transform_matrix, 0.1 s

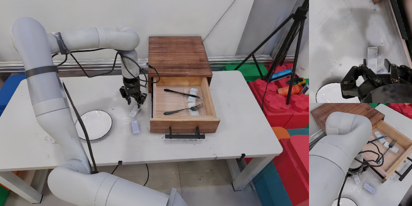R 476 161 62, 0 -1 -100, -7 -100 1, 55. Camera -122 -175 829, 63 24 -74, 35 -94 0
matrix: 0.998 -0.069 -0.002 0.476 -0.069 -0.998 -0.006 0.161 -0.002 0.006 -1.000 0.062; gripper: 0.055

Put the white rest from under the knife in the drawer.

matrix: 0.998 -0.069 0.001 0.477 -0.069 -0.998 -0.004 0.162 0.001 0.004 -1.000 0.054; gripper: 0.056
